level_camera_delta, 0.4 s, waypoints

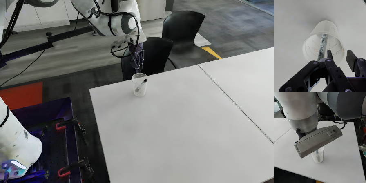R 17 613 771, 16 97 -19, 42 10 90, 31. Camera 761, 1 71 70, 100 -1 0

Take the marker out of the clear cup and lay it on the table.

R489497475493520465499
